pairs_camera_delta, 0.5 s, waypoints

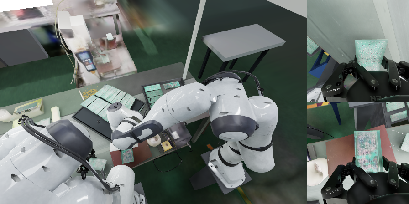R -164 280 850, 2 76 65, -98 16 -15, 70. L -368 379 868, 25 60 76, 15 -80 58, 62. Camera 956, 0 -59 -81

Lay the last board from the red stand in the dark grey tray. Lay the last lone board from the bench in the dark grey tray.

R: position x=+37 y=-48 z=+23 rotation rx=-1.7 ry=+4.6 rz=+8.1 grip=-40 | L: position x=+31 y=-55 z=-20 rotation rx=-0.2 ry=-0.7 rz=-1.0 grip=-41
